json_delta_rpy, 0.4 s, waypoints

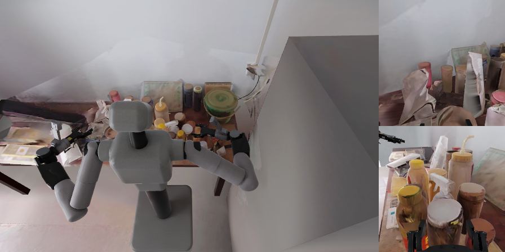R 290 -256 173, 36 91 -21, 93 -37 0, 69. L 262 421 227, 89 -38 -26, -39 -92 2, 70. Camera -480 -213 1179, 62 0 -78, 0 -100 0

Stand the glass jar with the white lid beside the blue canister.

{"right": {"position": {"x": 12.0, "y": 29.3, "z": -7.1}, "rotation": {"roll": 0.0, "pitch": -0.1, "yaw": 0.0}, "grip": 1.00}}
